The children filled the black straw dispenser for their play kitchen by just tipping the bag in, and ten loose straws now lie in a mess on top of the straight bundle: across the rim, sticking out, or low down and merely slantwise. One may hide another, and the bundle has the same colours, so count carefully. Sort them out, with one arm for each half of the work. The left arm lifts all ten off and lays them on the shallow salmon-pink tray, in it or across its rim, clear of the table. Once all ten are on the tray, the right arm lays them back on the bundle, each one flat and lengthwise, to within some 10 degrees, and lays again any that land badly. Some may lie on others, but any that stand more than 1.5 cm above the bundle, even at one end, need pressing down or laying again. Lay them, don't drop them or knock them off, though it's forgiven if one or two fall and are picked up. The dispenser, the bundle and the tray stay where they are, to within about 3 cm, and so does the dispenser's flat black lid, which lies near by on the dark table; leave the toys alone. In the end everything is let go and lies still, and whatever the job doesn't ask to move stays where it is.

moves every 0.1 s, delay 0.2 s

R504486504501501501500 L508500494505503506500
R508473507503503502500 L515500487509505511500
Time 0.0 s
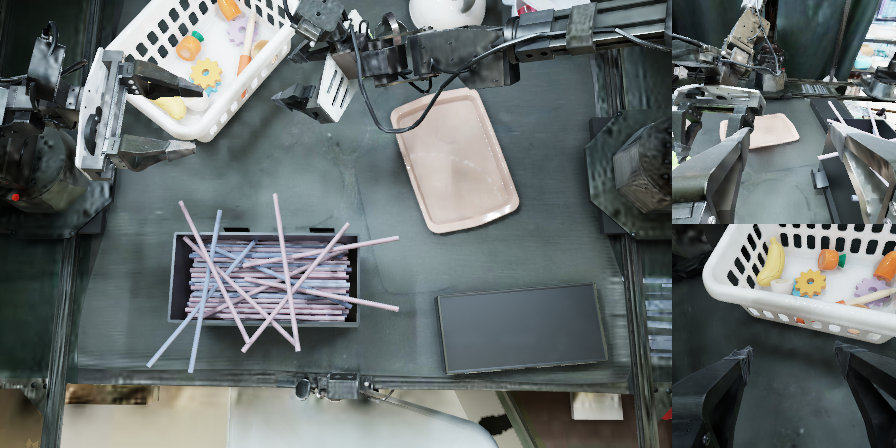C578 R475672341418555517531517594062 L457641312600501495495487401062

R512459510504504503500 L519496483513507513500
R514453511505504504500 L520495480514509513500
R518455511504504503500 L518495480514509513500
R520456512504505503500 L517495480514509513500
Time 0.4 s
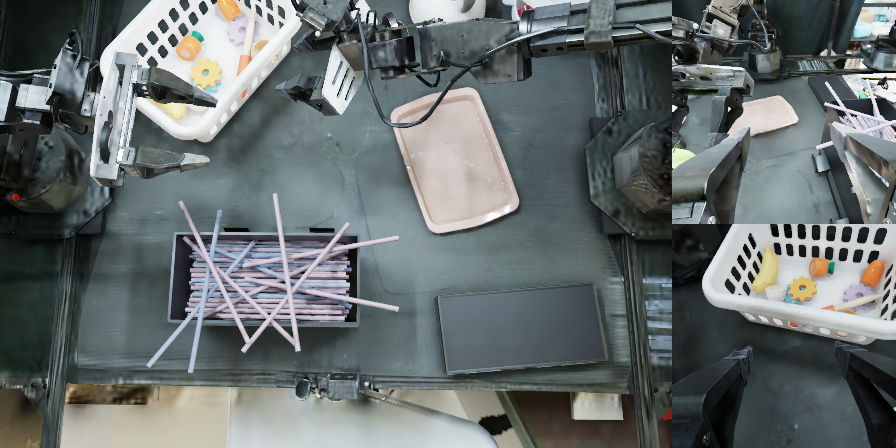C578 R479664343418554522534514593062 L462644307598519489489499401062

R522457512503505502500 L514494480514510512500
R525459513504506502500 L513493480514511512500
R528462513503506501500 L511493481513511512500
R530464514503506500500 L509493481512511512500
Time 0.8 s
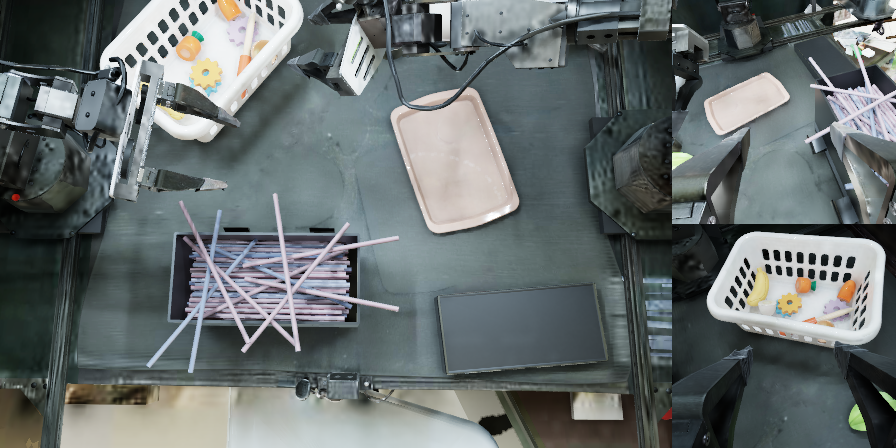C578 R485651346419552528538510592062 L467645301590539483476514404062

R533468513502506498500 L507492480512511511500
R535471512502506498500 L506492480512512510500
R537476510501506496500 L505491481513513510500
R539479509501506495500 L504491482513513510500
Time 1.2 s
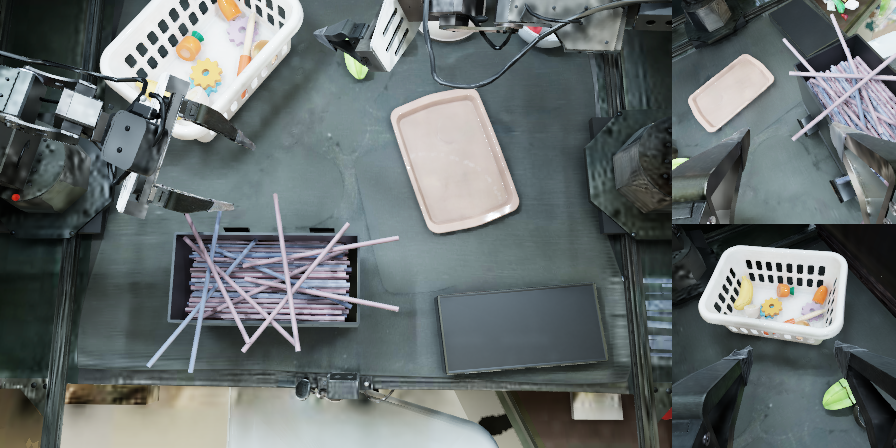C578 R496640349422552534543506590062 L469646294580557479460523411062

R541485507500505493500 L502490482512513510500
R542489504500504492500 L500490482512513510500
R542494502498504490500 L499490483511513509500
R542498500498503489500 L498490483511514509500
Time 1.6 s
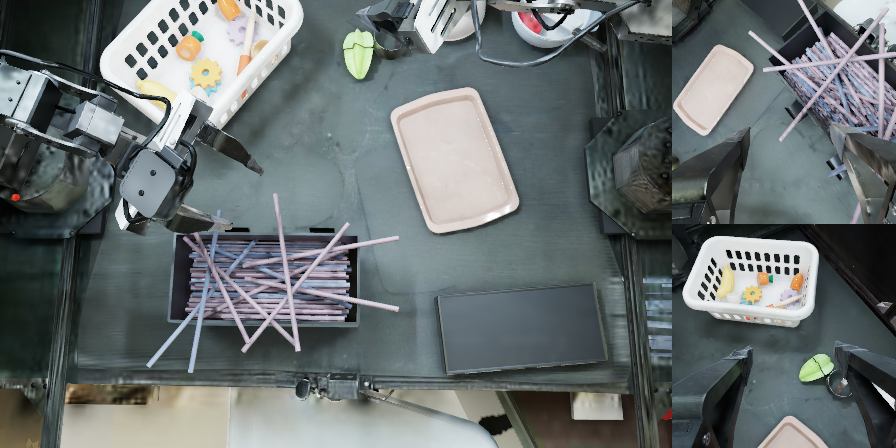C578 R510635350429559538548502588062 L469646289566572477443528423062

R542503498497502488500 L497489484511514509500
R542504495496501489500 L496489484511514510500
R541506493495500488500 L495487485511515509500
R541507491495499488500 L493487486510515509500
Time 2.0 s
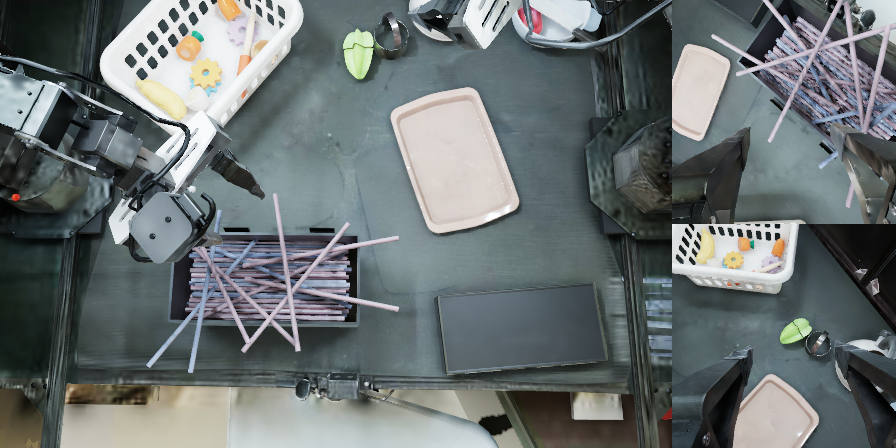C578 R524635348438569537550497587062 L468646283550584479426529439062

R539508489495498488500 L492486486510515509500
R539508487494497488500 L492486486510515509500
R538509485494497488500 L491486487509515510500
R537507484494497488500 L489486488509516510500
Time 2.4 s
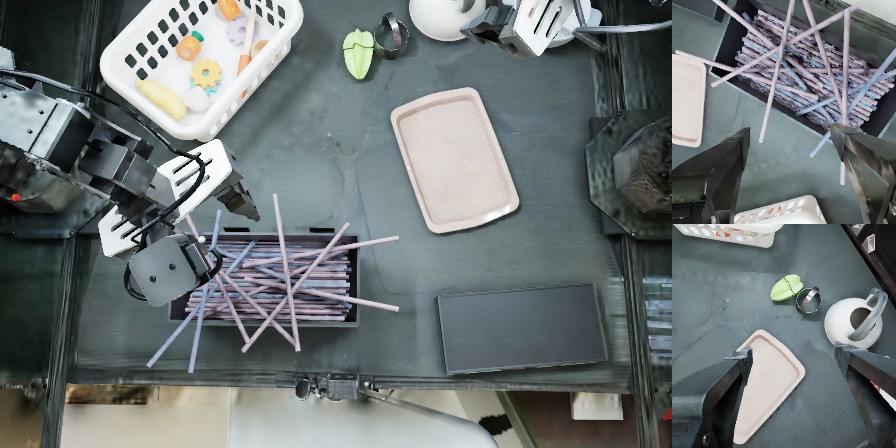C578 R538637344448580531546495589062 L465645279534593483413524458062

R536507482494495489500 L489484489509515509500
R536506482494494489500 L488484488508515509500
R533504483494494491500 L488484490507515509500
R528504485494495492500 L489485492506513508500
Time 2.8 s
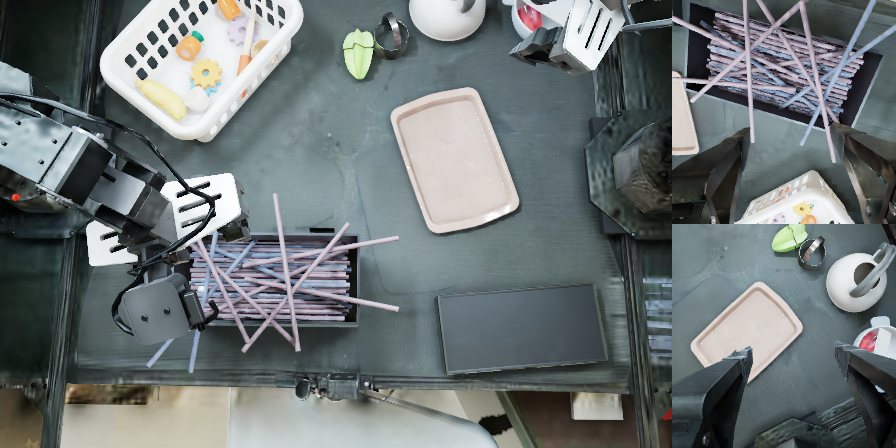C578 R552639337457588523539496592062 L461643275517598490404514478062

R523503487495496494500 L491485494505510506500
R513503493497498496500 L494487495502507502500
R510502494498498497500 L494488497501506501500
R510502494498498497500 L495488497501505502500
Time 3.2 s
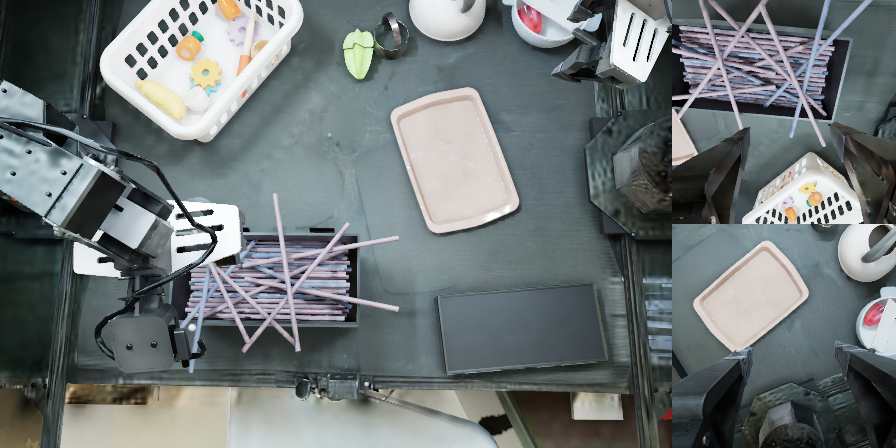C578 R560639332462591516534498594062 L458641273506600496401505491062

R510502495498498497500 L495487497501505502500
R508502495498498497500 L495488497501505501500
R507502496498498497500 L495489497500505500500
R506502497498498497500 L495489497500505500500
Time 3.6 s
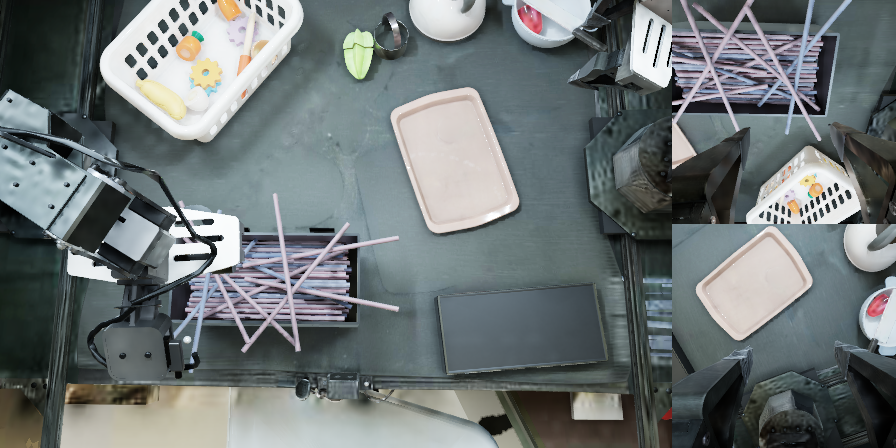C578 R564639330464592513531499595062 L457640273501600499400501496062

R506502497498499498500 L496489497501504501500
R506502497498499498500 L496489498501504501500
R503502498 L497489498
R501503500 L498490499
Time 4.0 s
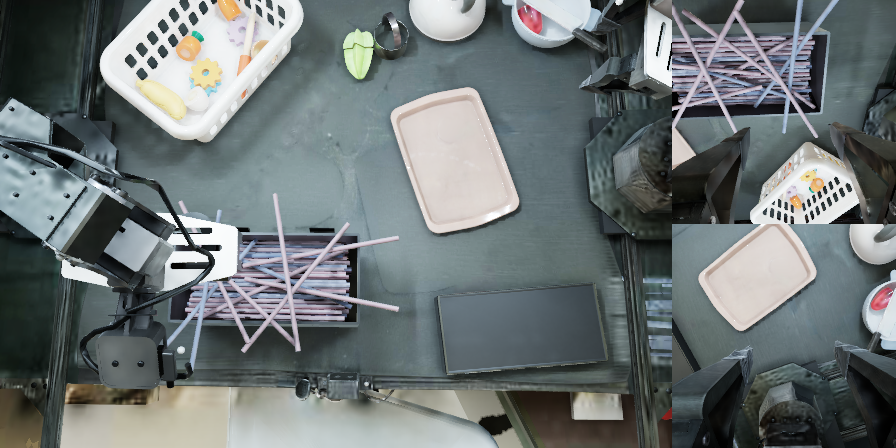C578 R567638328465593511529500596062 L456639272498600501400498500062

R499503502 L498491499498501498500
R499503502 L499491500498501497500
R499503502 L499491500498501497500
R498503502 L498491500
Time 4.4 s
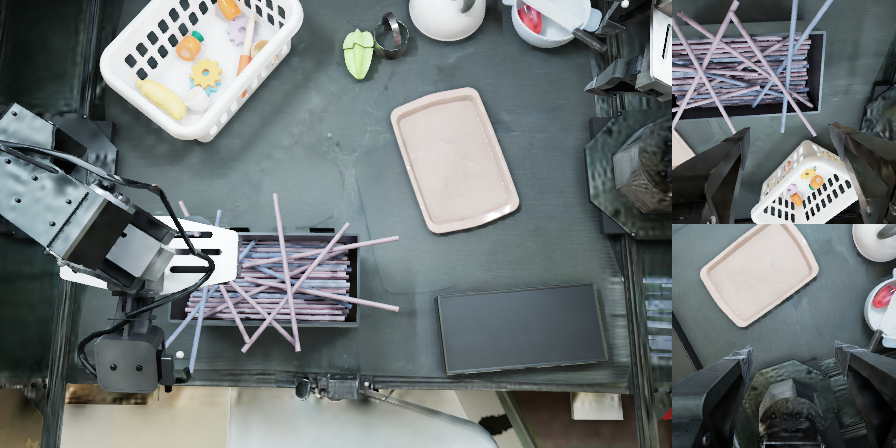C578 R567638328465593510528500596062 L455639272497600501400497501062

R499503501 L498492500
L499494500
L499497500
hold
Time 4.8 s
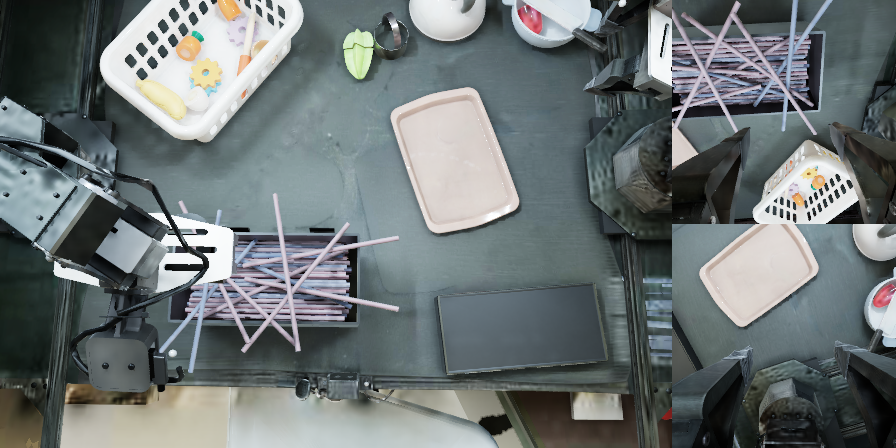C578 R567639328466593510529500596062 L455637272499600500400499502062

hold
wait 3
L512506503494497500500
L525511507487494500500
L532522511483492500460
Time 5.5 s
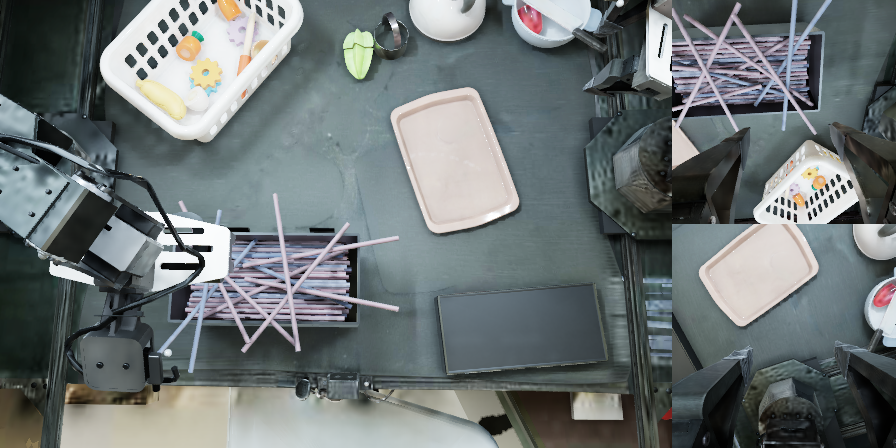C578 R567639328466594510529500596062 L455637271500600497400500503062

L532531514483490500460
L522527509488493501473
L518528507489494502492
L517529505488494501500
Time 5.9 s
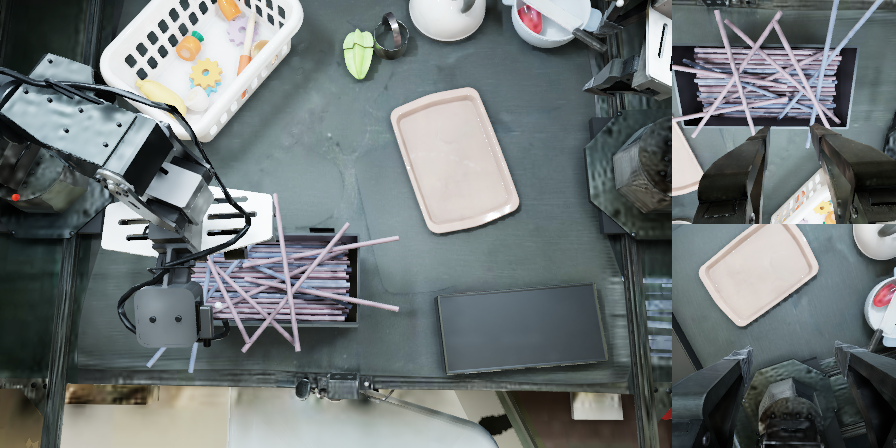C578 R567639328466594510529500596062 L466643275504598478400502493023

L518531507488494502500
L513523506493495502500
L510521505494496503500
L508521503494497503500
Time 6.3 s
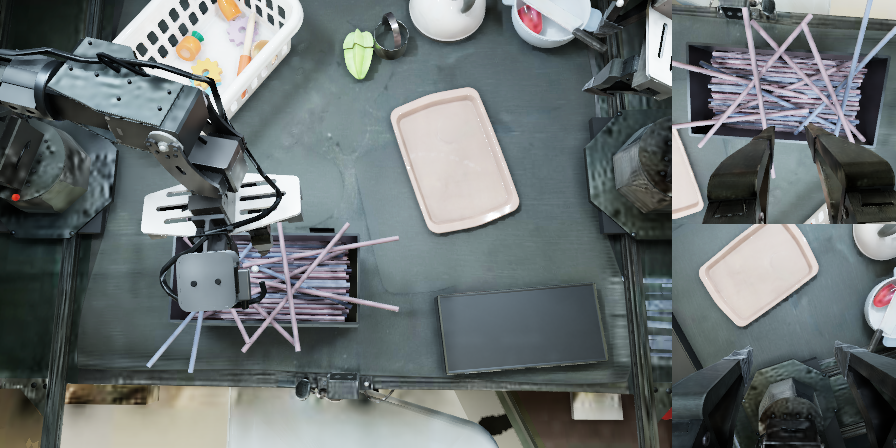C578 R567639328466593510529500596062 L471649276506594466401503488022

L509521505494496503500
L509519506495496502500
L507518505496497503500
L506517504497497503500
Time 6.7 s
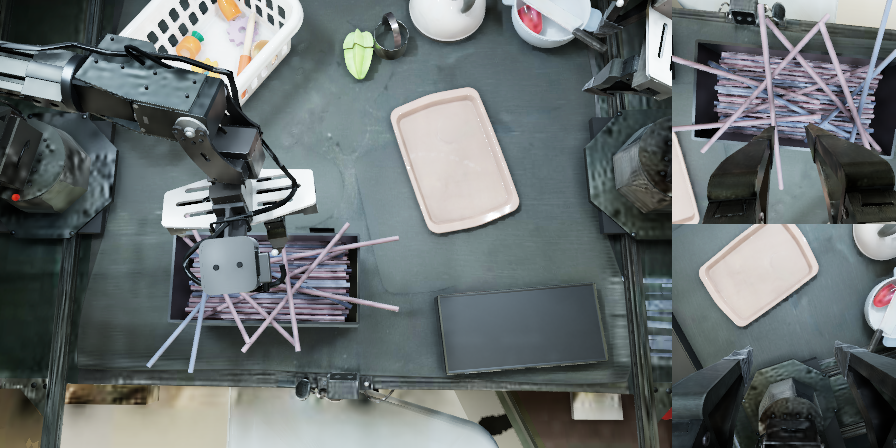C578 R567639328466593510529500596062 L474652276508591460401502486022

L505516504497497503500
L505516504496497503500
L504515504496497503500
L503513504498498503500
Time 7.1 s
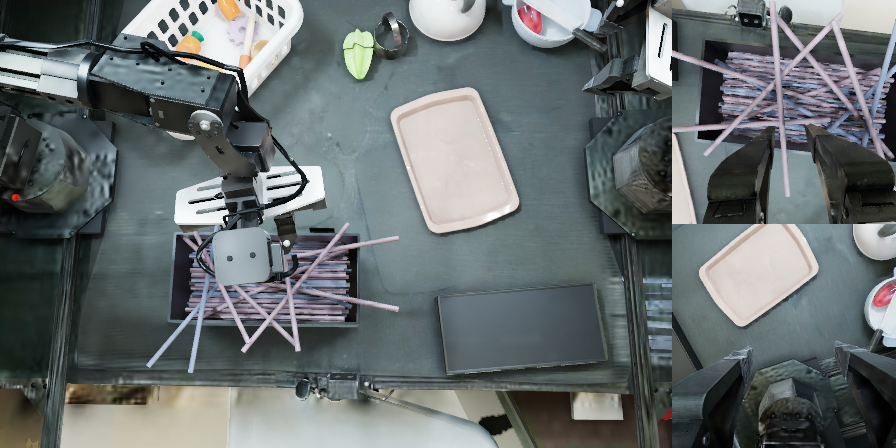C578 R567639328466593510529500596062 L476655276508590456401502484022

L501511503499498503500
L500510503500499503500
L500510503500499503500
L500509504500499503500
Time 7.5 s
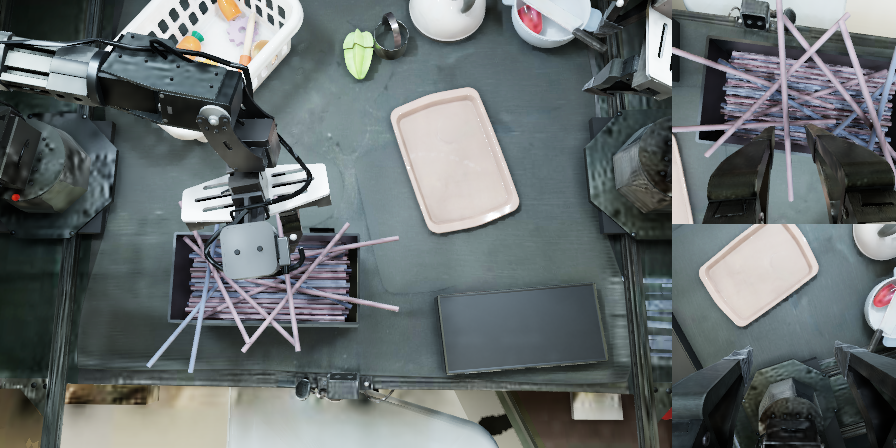C578 R567639328466593510529500596062 L477656277509589455401501484022

L499509503
L499507502
L499505501
L500502501
hold
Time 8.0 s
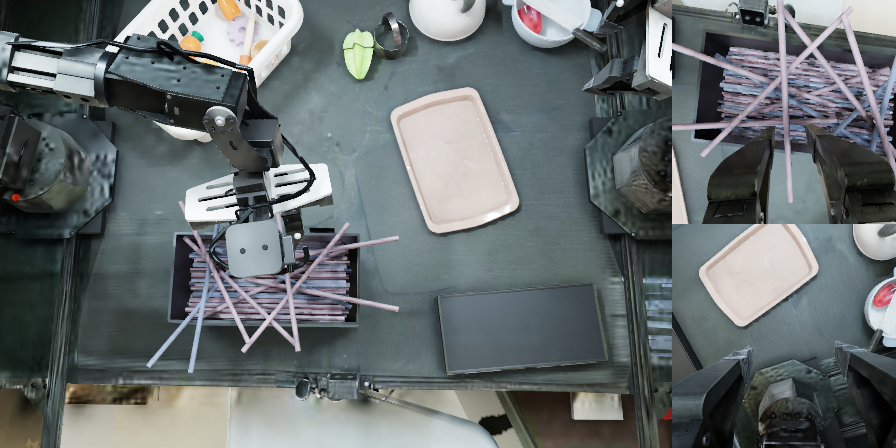C578 R567639328466593510529500596062 L477658277507589455401499483022

hold
hold
hold
hold
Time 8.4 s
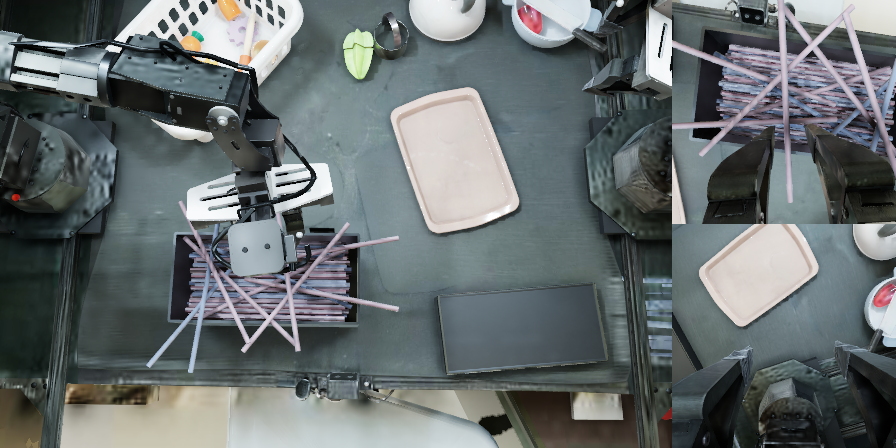C578 R567639328466593510529500596062 L477658278507589455402499483022

L500512498
L500522497499500499500
L499521497
L499516498
L499514499
L499510499
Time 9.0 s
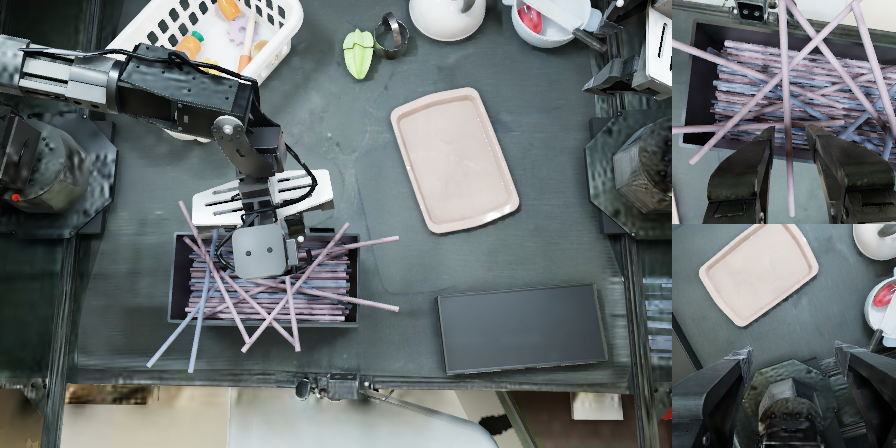C578 R567639328466593510529500596062 L477664277508589454402499483022

L499505499
L499501499
L498501498
hold
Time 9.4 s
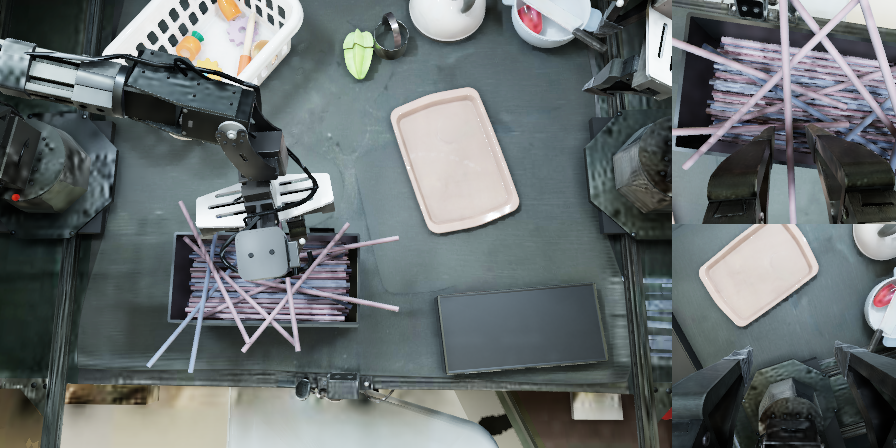C578 R567639328466593510529500596062 L477666277508589454402499483022

L499499499
L498500499500500500478
L498500499500500500478
L498494499500500500491
L499487500
L500479499
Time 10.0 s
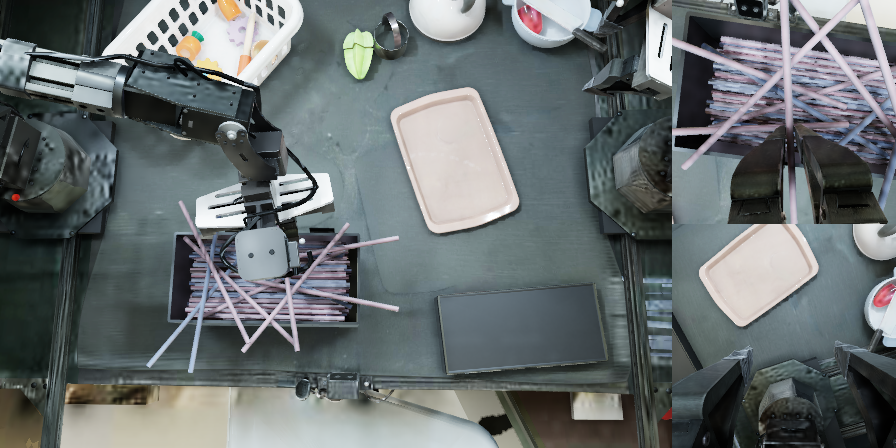C578 R567639328466593510529500596062 L477666277507589454402499483004

L502470499
L502476500
L502483500
L502489500
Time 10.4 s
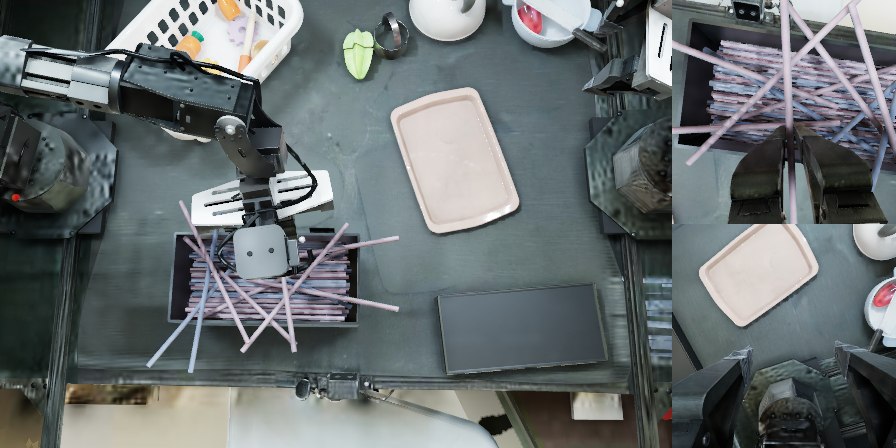C578 R567639328466593510529500596062 L476662277505589454402497483004

L502490499
L503491499
L502490499
L502492500
